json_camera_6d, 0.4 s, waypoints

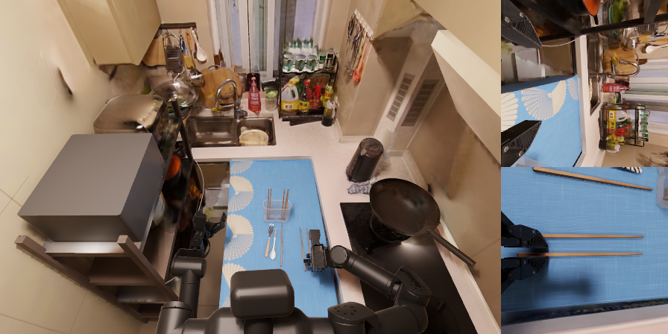R 300 473 1287, 4 44 90, 100 0 -4, 15. L -181 213 1302, 17 -53 83, 98 10 -14, 108. Camera 1306, -3 -66 -75
{"right": {"position": [0.300, 0.473, 1.287], "rotation": [0.016, -0.896, 0.444, 0.999, -0.003, -0.042], "gripper": 0.015}, "left": {"position": [-0.181, 0.213, 1.302], "rotation": [0.007, -0.843, -0.538, 0.985, 0.099, -0.142], "gripper": 0.108}}

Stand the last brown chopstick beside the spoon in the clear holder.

{"right": {"position": [0.293, 0.458, 1.272], "rotation": [0.017, -0.895, 0.447, 0.999, 0.001, -0.035], "gripper": 0.017}, "left": {"position": [-0.181, 0.213, 1.302], "rotation": [0.007, -0.843, -0.538, 0.985, 0.099, -0.142], "gripper": 0.108}}
